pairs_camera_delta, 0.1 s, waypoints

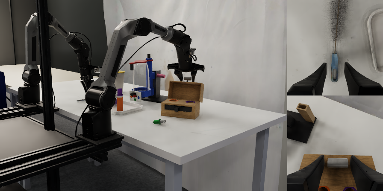R 203 -78 1365, 22 69 69, 92 8 -37, 50. L -292 -26 1568, 14 99 9, 45 2 -89, 35. Camera 349, 0 -98 -20

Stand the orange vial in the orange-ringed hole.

R: position x=-10 y=-22 z=-21 rotation rx=+0.1 ry=+0.2 rz=-0.1 grip=+1 | L: position x=+8 y=+23 z=+6 rotation rx=+1.0 ry=-0.3 rz=-0.6 grip=+1
